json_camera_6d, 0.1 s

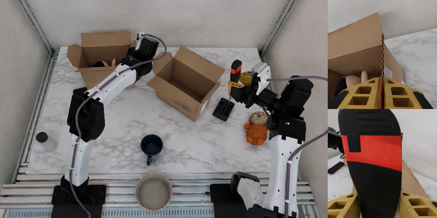R 227 -91 744, -68 -55 48, 73 -60 34, 35. L -126 -247 1010, -30 -49 82, 90 15 42, 2. Camera 973, 3 -49 -87
{"right": {"position": [0.227, -0.091, 0.744], "rotation": [-0.101, -0.579, -0.809, 0.727, -0.598, 0.337], "gripper": 0.035}, "left": {"position": [-0.126, -0.247, 1.010], "rotation": [0.330, -0.858, -0.393, 0.897, 0.154, 0.415], "gripper": 0.002}}

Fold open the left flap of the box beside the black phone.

{"right": {"position": [0.227, -0.091, 0.744], "rotation": [-0.101, -0.579, -0.809, 0.726, -0.598, 0.338], "gripper": 0.000}, "left": {"position": [-0.125, -0.236, 0.973], "rotation": [0.444, -0.774, -0.452, 0.890, 0.323, 0.322], "gripper": 0.000}}
